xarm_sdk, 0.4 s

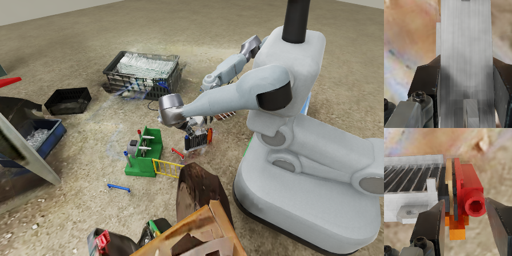R 330 -111 175, -1 0 -100, -62 -78 0, 30. L 373 -28 108, -36 -44 -82, -77 64 0, 29. Camera -36 773 1090, 34 -62 -71, -88 -48 0
right.set_servo_cartesian([329.5, -111.3, 174.9, 179.8, 0.5, -38.6])
right.set_gripper_position(252)
left.set_servo_cartesian([373.2, -28.0, 108.4, 179.9, -34.9, -129.4])
left.set_gripper_position(243)

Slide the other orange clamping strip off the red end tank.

right.set_servo_cartesian([321.6, -101.8, 178.6, 180.2, 0.3, -38.6])
right.set_gripper_position(248)
left.set_servo_cartesian([373.3, -27.9, 108.5, 180.0, -34.8, -129.5])
left.set_gripper_position(0)
